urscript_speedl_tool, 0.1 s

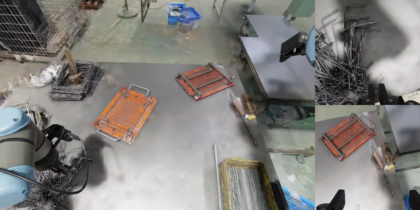R 394 283 362, 11 88 46, 97 0 -24, 88. L -345 605 149, -3 100 -8, 94 0 -34, 11. Camera 768, 0 80 60, 100 0 0

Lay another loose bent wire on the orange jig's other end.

speedl(in_tool([0.000, 0.000, 0.000, 0.00, 0.00, 0.00]), a=5) # right
rq_move(0) # right
speedl(in_tool([-0.014, -0.003, -0.002, -0.02, -0.01, 0.11]), a=5) # left
rq_move(223) # left
